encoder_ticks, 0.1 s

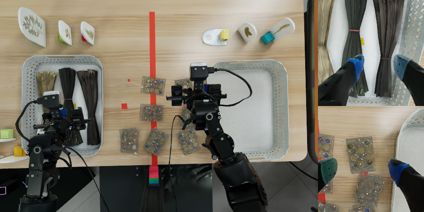R joints 24 19 -31 81 26 -24 -68, 356 -129 104, 40 1 -92, 2 -100 0, 69. L joints 0 -34 6 96 -37 13 66, 292 242 105, 41 -1 -91, 9 -99 6, 41. Camera 302 -13 855, 0 -1 -100, -3 -100 1
2322,2260,1691,2966,2348,1772,1271,69,2050,1661,2115,3138,1626,2201,2799,41

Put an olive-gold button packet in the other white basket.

2327,2238,1678,2932,2338,1771,1293,70,2171,1612,2033,3227,1587,2167,2757,55
